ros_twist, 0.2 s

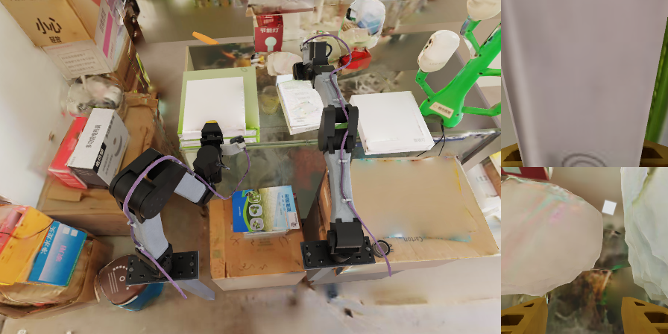R 709 -270 53, 78 6 -62, 9 -100 2, 43. L 392 83 144, 100 -5 -3, -3 2 -100, 31. Camera -168 -7 896, 47 -2 -88, -8 -100 -2

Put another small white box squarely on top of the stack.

right_twist: {linear: {x: 0.006, y: -0.002, z: -0.032}, angular: {x: 0.00, y: 0.03, z: 0.00}}
right_gripper: {position: 0.044}
left_twist: {linear: {x: 0.000, y: 0.000, z: 0.000}, angular: {x: 0.00, y: 0.00, z: 0.00}}
left_gripper: {position: 0.000}
